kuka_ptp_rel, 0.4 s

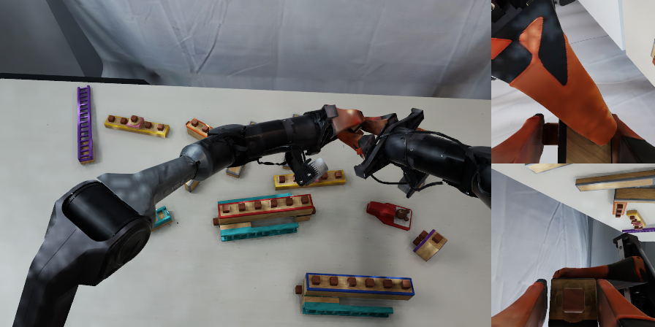R joints -5 98 -57 87 45 61, 430 -188 212, 64 62 -45, -72 68 -9, 31. L joints -27 135 -100 61 -42 58, 440 -175 224, 32 -94 -7, 29 17 -94, 42. Camera -7 -9 758, 55 3 -83, 5 -100 0

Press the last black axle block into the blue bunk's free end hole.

R: GRIP(0.0)
L: PTP_REL {A1 0.12, A2 0.03, A3 0.26, A4 -0.54, A5 -0.52, A6 -0.01}
L: GRIP(56.7)
